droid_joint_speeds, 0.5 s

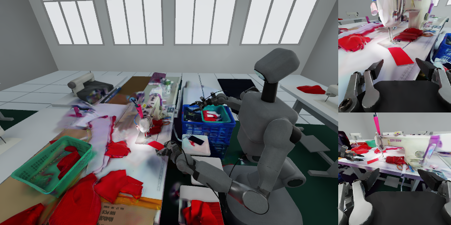R joints -100 62 73 132 41 -32 -27, 420 -333 165, 92 27 -28, 27 -96 -1, 100. L joints 30 -54 5 -87 -35 25 28, 642 59 44, 59 -69 -42, -77 -64 0, 87. Camera 491 794 815, 10 -84 -53, -99 -11 -1

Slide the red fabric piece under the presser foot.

[0.00, 0.00, 0.00, 0.00, 0.00, 0.00, 0.00, 0.00, -0.13, -0.04, 0.14, 0.14, -0.04, -0.06, 0.02, 0.20]
